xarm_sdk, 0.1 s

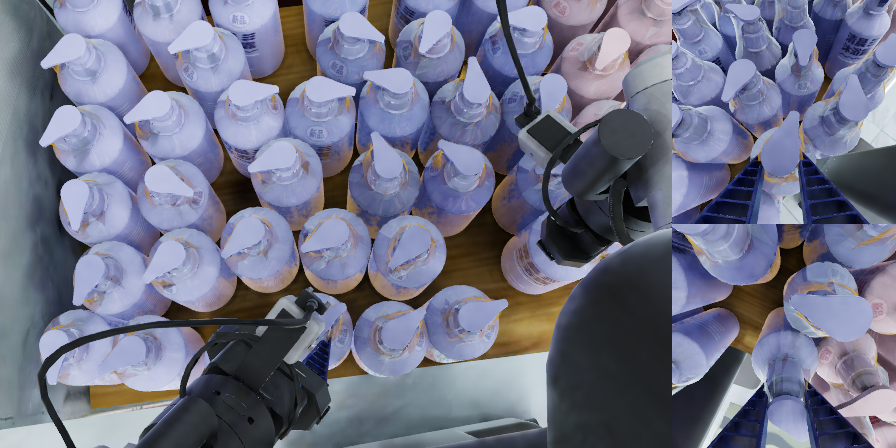R 228 -169 200, 0 1 -100, 45 -89 0, 32. L 183 117 203, 47 -53 -71, -74 -67 1, 32. Camera 129 103 978, 20 -3 -98, -17 -99 0
right.set_servo_cartesian([228.3, -169.2, 200.4, -179.7, -0.2, 27.1])
right.set_gripper_position(261)
left.set_servo_cartesian([182.6, 117.1, 203.2, 179.5, -45.1, -47.2])
left.set_gripper_position(263)

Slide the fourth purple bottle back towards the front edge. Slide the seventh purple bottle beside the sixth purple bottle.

right.set_servo_cartesian([227.3, -168.6, 200.6, -179.7, -0.2, 49.9])
right.set_gripper_position(0)
left.set_servo_cartesian([179.5, 118.5, 202.0, 179.9, -44.7, -49.0])
left.set_gripper_position(0)
